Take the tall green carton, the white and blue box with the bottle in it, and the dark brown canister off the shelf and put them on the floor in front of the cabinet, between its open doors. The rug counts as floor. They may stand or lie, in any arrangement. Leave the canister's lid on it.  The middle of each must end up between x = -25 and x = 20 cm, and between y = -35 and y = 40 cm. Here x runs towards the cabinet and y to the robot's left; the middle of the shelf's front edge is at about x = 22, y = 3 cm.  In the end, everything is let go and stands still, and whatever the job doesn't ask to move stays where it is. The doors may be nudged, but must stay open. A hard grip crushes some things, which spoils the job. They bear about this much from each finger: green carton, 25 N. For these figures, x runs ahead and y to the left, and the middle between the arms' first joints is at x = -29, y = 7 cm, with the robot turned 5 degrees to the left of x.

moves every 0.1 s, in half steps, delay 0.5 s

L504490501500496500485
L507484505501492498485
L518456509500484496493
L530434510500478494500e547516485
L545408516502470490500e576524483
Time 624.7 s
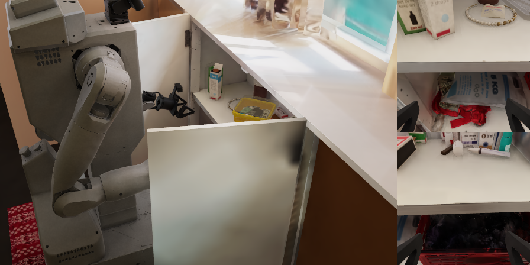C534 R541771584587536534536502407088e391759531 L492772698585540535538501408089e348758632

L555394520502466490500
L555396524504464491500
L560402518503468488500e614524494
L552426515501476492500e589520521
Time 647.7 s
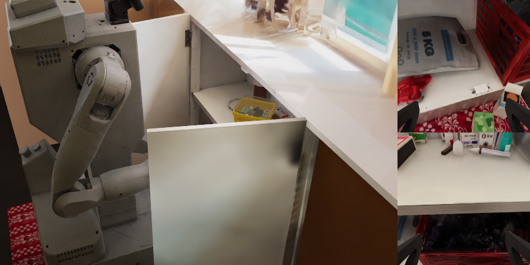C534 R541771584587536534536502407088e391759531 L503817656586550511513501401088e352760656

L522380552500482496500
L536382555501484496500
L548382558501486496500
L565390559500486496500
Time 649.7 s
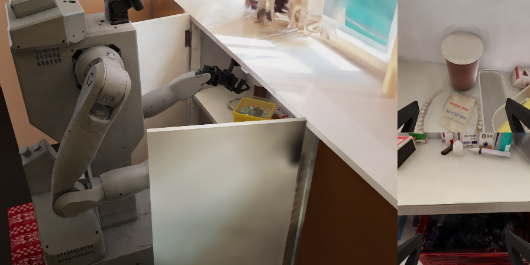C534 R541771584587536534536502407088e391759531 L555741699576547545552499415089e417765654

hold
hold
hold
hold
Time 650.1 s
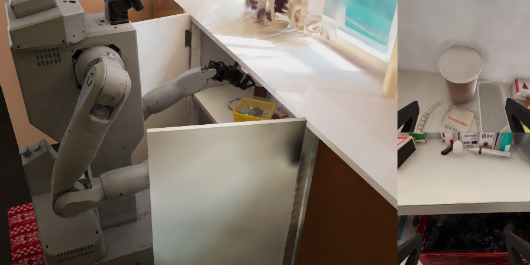C534 R541771584587536534536502407088e391759531 L559738701576547545552499414089e423763658

hold
L511500509
L523502518
L549514535496498505500
L569516549495498507500e561470553
L570530546492500510500e559468558
L560540537496502511500
L540542534496500509494
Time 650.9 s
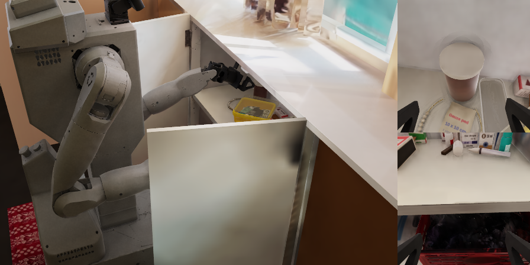C534 R541771584587536534536502407088e391759531 L560742702574549545552500415089e425762660

L530544516494500509494
L519532506496500505489
L514518502497502501492e504490532
L510506497498502499489e496494531
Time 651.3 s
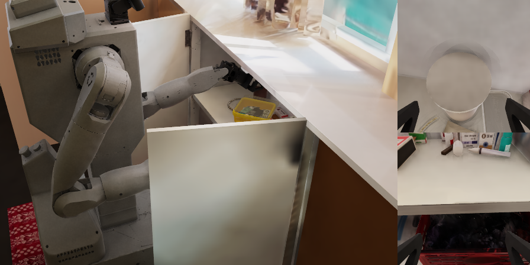C534 R541771584587536534536502407088e391759531 L571746709571555543552500415089e433758666

L503494508503500499489
L498492514501498498489
L501496503500500500489
L503496499500500500494
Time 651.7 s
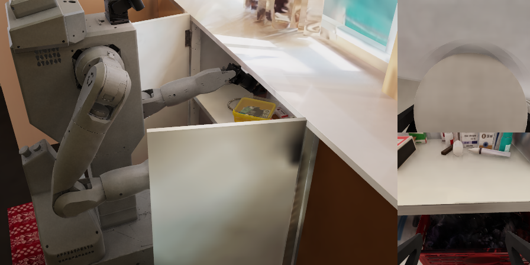C534 R541771584587536534536502407088e391759531 L576757712568561541552499414075e437756670

L503496499499500497494
L503496499499500497494
L502496501500500500505
hold
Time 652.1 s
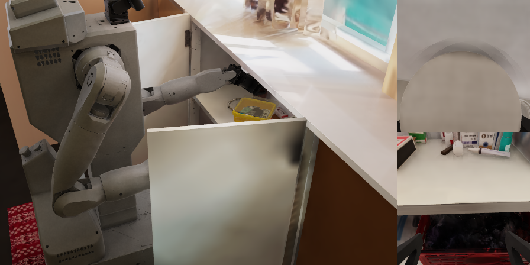C534 R541771584587536534536502407088e391759531 L576756713568561541551500414066e437755673

hold
hold
hold
L498486499
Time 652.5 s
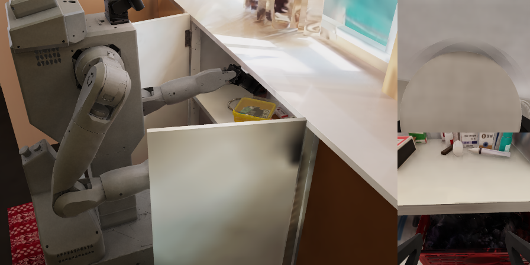C534 R541771584587536534536502407088e391759531 L576756713568561541552500414066e437755673

L494474498501498498500
L473448487502492494500
L453428477504488489500e476518473
L420432457508484486500e447534450
L397452445510482485500
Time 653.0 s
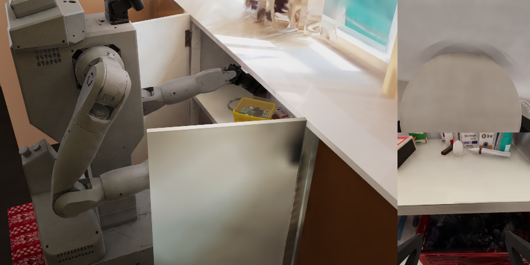C534 R541771584587536534536502407088e391759531 L576756713568561541551500414066e437755672

L377472442510482487500
L370496437506488490500
L364500441505494493500e380536413
L356500446504496495500e371530409
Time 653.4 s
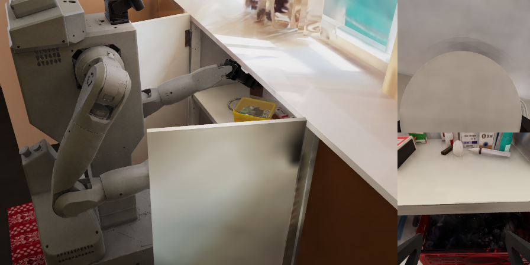C534 R541771584587536534536502407088e391759531 L570745712567557547558500418066e434757668

L348506445501500498500e356522418
L339512435498508499500e334514431
L329530433496514505500e310504447
L318540433494518509500e287492461
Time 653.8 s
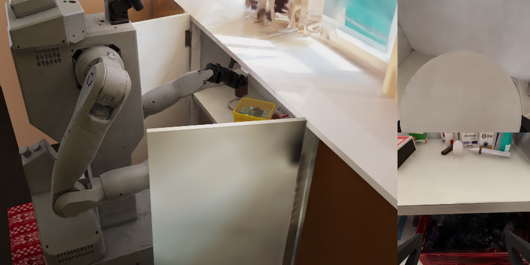C534 R541771584587536534536502407088e391759531 L548740702566549557566500425066e418764657

L313560429494524510500e266476481
L308576425493528512500e246458499
L317606424492530514500e238440519
L322632422491532516500e236424540
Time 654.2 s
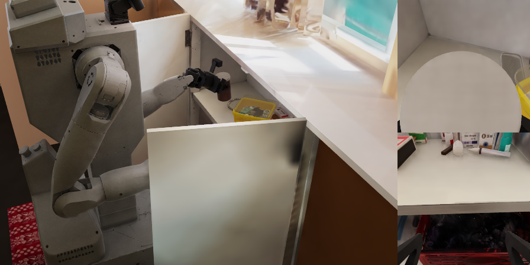C534 R541771584587536534536502407088e391759531 L528741694567547557565499424066e398768646

L341664423491532518500e257418553
L360692424491532518500e284416559
L388714429491528516500e327424555
L415728438494524515500e375440547
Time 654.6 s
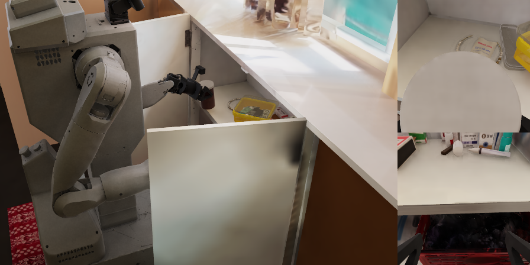C534 R541771584587536534536502407088e391759531 L510748687570551550559499419066e375767643

L444728452496518516500e430464530
L470692473498508514500
L510638487
L536608491
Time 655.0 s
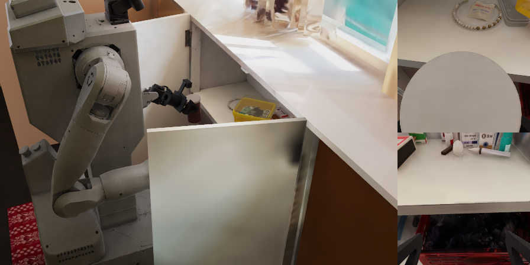C534 R541771584587536534536502407088e391759531 L495764680572555541550499414066e352761648

L532626491500500500500
L529634488499500504500
L534632490498498506500
L542626493
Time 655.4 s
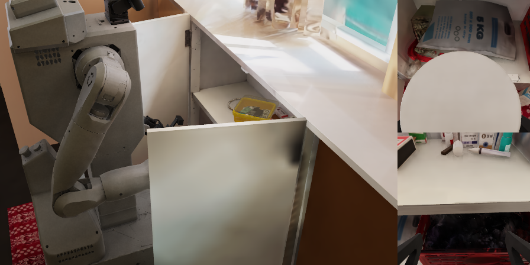C534 R541771584587536534536502407088e391759531 L485806672570564532541500409066e340755652

L547622495499498502500
L545626495498498506500e599528473
L541624495498498506500e604524473
L542622493496498505500
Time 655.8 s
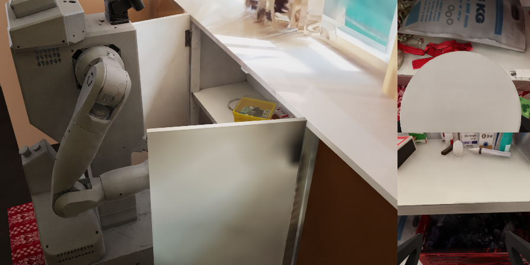C534 R541771584587536534536502407088e391759531 L491835670569565532542500409066e353761650

L534604496
L528588500499498502500
L520560497
L513546494
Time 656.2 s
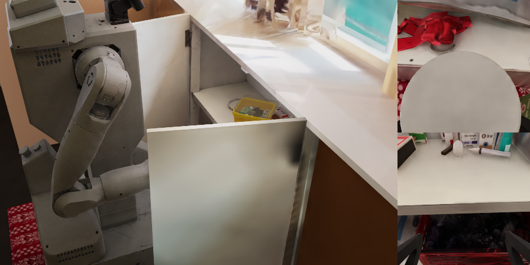C534 R541771584587536534536502407088e391759531 L497859670566567533543501410066e368766648

L511524494
L506516496
L508504497
L504502495
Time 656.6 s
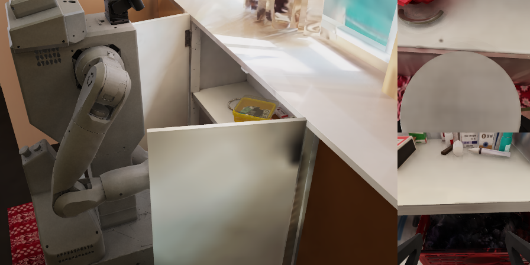C534 R541771584587536534536502407088e391759531 L502879670564569533545500411066e386768645

L502500494
L500500494
L500500494
L500500494
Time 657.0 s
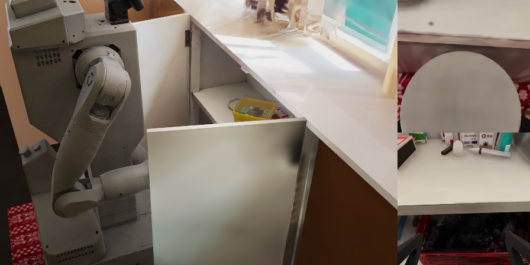C534 R541771584587536534536502407088e391759531 L503885670564569533545500411066e393768645

L500500496
hold
hold
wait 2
L500504500500500500490
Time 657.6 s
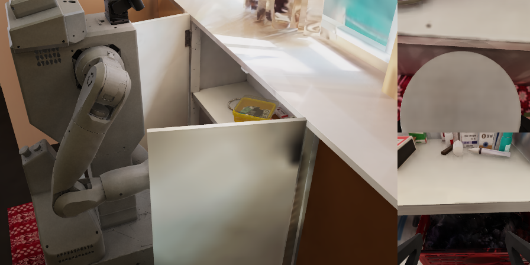C534 R541771584587536534536502407088e391759531 L503885670564569533545500411066e394768645

L500508500
L502504501500500500525
L502502501499500502525
L496486500499500502518
L490470498
L481438494
L456428491
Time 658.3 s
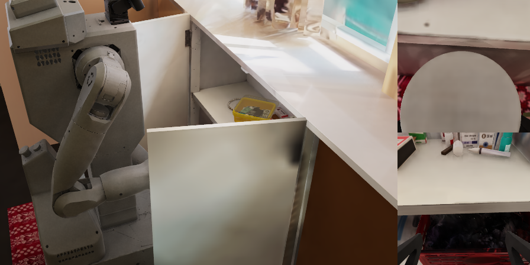C534 R541771584587536534536502407088e391759531 L504885670565568533545500411069e394768645

L439416486
L436406483
L450414486
L461428489
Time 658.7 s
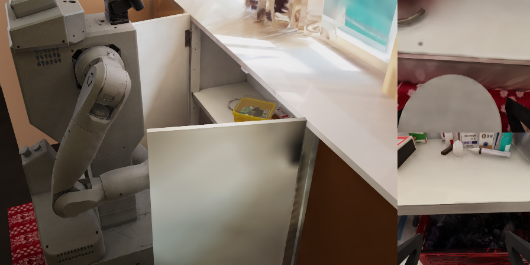C534 R541771584587536534536502407088e391759531 L506879668566568531544498410089e390768644

L470458494
L482472501
L493488506
L495496507
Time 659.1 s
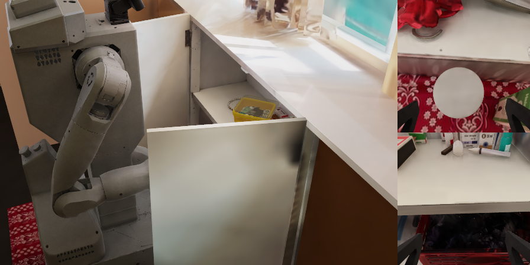C534 R541771584587536534536502407088e391759531 L497861665566569531544499410089e370766643

L495500507
L497500507
L496500509
L496500509
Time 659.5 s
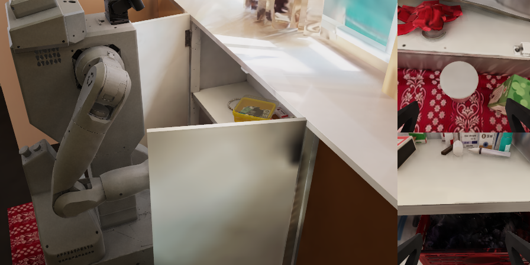C534 R541771584587536534536502407088e391759531 L492853662565569531544498410089e361764642

L498500506
hold
hold
hold
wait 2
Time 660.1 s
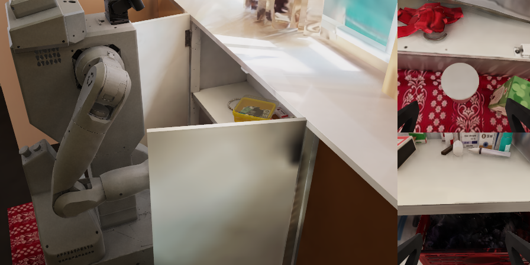C534 R541771584587536534536502407088e391759531 L492853663565569531544499410089e361764643

hold
hold
hold
hold
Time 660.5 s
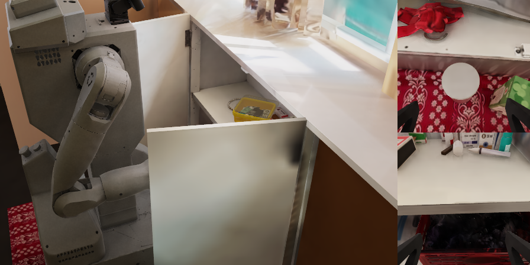C534 R541771584587536534536502407088e391759531 L492853663565569531544499410089e361764643

hold
hold
hold
hold
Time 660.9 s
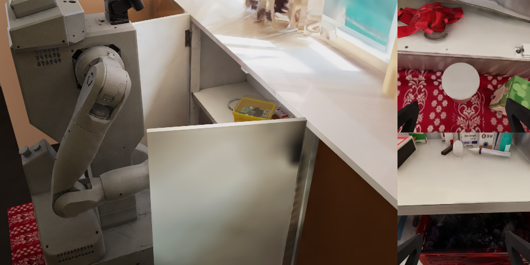C534 R541771584587536534536502407088e391759531 L492853663565569531544499410089e361764643

done
